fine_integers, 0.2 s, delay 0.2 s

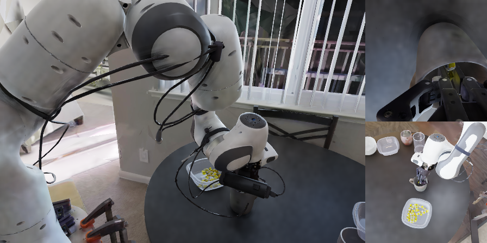R 630 -45 81, 27 19 -94, -49 87 4, 13. Camera 55 -484 660, 52 75 -42, 83 -56 2
63022,-4536,8127,-6988,27318,1736,1343

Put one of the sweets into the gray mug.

63801,-4844,8155,-7238,26976,1360,0
